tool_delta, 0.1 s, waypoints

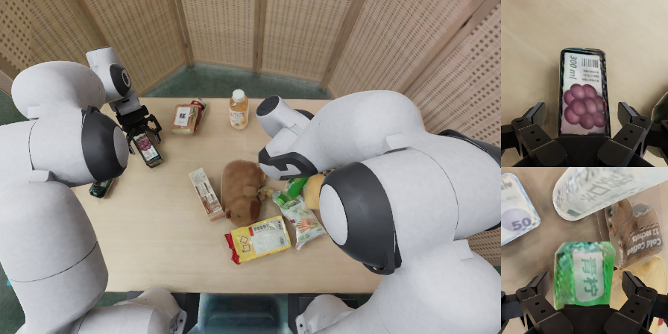R 204 865 341, 48 86 -16, 73 -49 -47, 85. L -364 872 415, 19 82 -53, -82 -17 -55, 85. Camera 900, 1 93 36, 100 -1 0

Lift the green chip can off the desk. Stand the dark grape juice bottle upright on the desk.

R497499501501500503442 L500498502501498500441
